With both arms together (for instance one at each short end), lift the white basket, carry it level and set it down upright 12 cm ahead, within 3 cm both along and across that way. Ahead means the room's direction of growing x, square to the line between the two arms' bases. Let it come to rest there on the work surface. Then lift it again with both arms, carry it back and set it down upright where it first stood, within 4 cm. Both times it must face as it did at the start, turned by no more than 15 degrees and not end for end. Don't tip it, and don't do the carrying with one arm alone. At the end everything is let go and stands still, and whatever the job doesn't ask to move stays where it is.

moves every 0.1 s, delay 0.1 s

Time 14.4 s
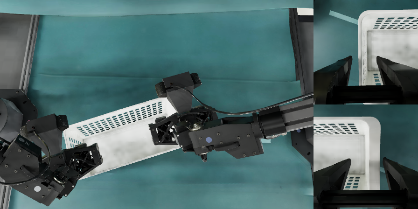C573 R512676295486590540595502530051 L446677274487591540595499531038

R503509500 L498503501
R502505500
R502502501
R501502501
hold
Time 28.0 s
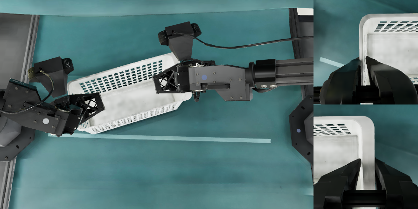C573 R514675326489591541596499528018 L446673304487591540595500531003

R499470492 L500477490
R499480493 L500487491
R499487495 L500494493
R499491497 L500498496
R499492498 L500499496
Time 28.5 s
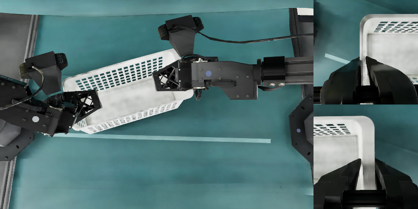C573 R514669324489591541596499527018 L446668303487591540595500532003

R499493498 L500499496
R499493498 L500499496
R500494499 L500500497
R499494499 L499501497
R499495500 L499501498
R498496499 L499502499
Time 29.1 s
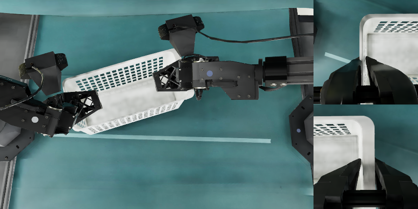C573 R515668324489591541596499528018 L447667302488591540595499531003

R499497500
R499498501 L498502500
R499498500 L499501499
R499498500
L499501500
L499501500
hold
R499498490 L499499491
R498496480 L499498480
R498497467 L498498468
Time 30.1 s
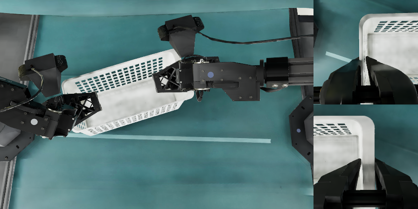C573 R514667321489591541596499529018 L446667299487591540595500531003

R499499460 L498499462
R499500467 L498501468
R499506467 L499506468
R499511467 L499511467
R500514470 L500510470
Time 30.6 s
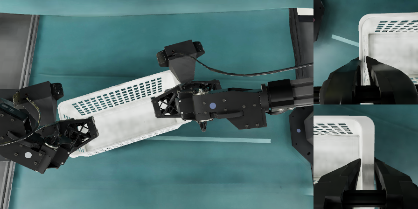C573 R513667305487590541596501529017 L445669284487590541595501530005

R501525473 L501517474
R501536477500501497490 L501524477
R502541483500501497490 L502529482
R503540489500501497490 L502529489
R503534497501501497490 L502522497
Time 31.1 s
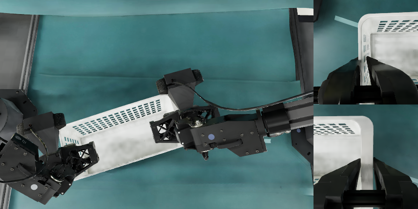C573 R512675295486591540595502530017 L444678274486590541595502530006

R503527501501502497490 L503515501
R503522501500501497490 L503510502
R503522500500502497490 L503510502
R504521500500501497490 L502509501
R504519499 L502509501
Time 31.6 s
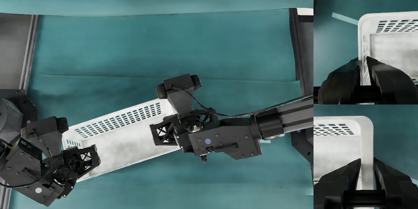C573 R512678296487590541596501529017 L444680274487590541596501529005

R503515499499501498514 L502505501499499499514
R502512499499501498513 L502501500499499499510
R503509499500501497522 L501497501500498499519
R506507501500502496513 L501492502500497498512
R506499502500502496519 L503483502500498497519
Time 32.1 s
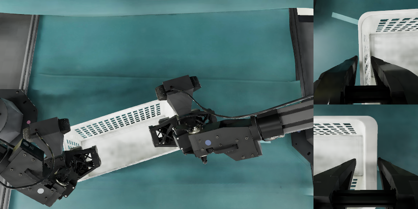C573 R511677295485590541595502531040 L444682274485590542596503528026

R506492503500503496513 L504475501499498497513
R506477502500503497521 L505462499499497496535
R508468501499503498515 L504455497499497496529
R511466499499503498508 L502453494498497495517
R514468498499503498500 L499455491498498495500
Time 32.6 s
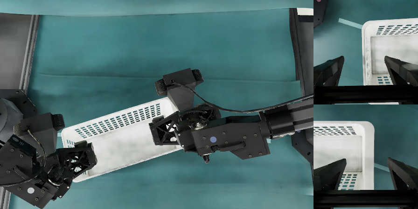C573 R513665295485590541595502531066 L443669274484589542596504529066

R516479497499503497500 L497464489498498496500
R516487497499502497500 L496473489499498496500
R512498499500502497500 L499483493499498496500
R508505500500502497500 L502489497499498495500
R505510501500503496500 L504492499498497495500
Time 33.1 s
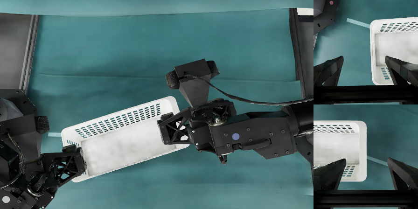C573 R516655293484590540595503531066 L441660270484589542596504527066

R505511503500503496500 L504493500499497495500
R504511502500503496500 L504494499499497495500
R504511503500503497500 L504494500499497496500
R503510502500502497500 L504495500499498496500
R503510502500502497500 L503497500499498498500
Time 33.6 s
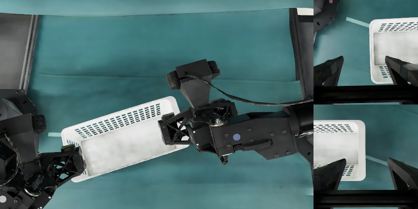C573 R517656293486590540595502530066 L442659270486590541596502529066

R503509501 L502499500
R503506502
R501504501
R501501501
hold
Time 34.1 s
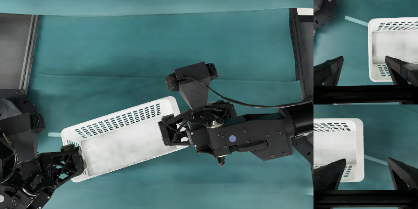C573 R518658293488591540596500529066 L442658270487590541596501530066

hold
hold
hold
hold
hold
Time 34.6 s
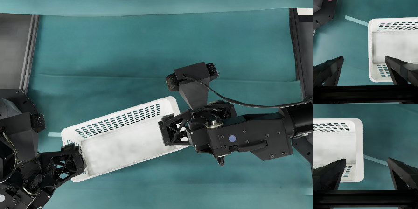C573 R518658293488591541596499529066 L442658270486591540595501530066

hold
hold
hold
hold
hold
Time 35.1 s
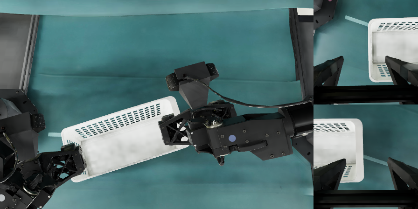C573 R518658293488591541596499529066 L442658270486591540595501530066

hold
hold
hold
hold
hold
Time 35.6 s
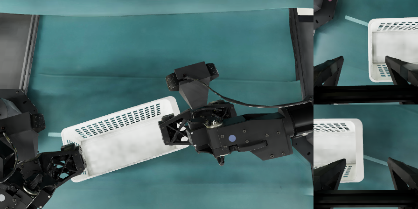C573 R518658293488591541596499529066 L442658270486591540595501530066

done
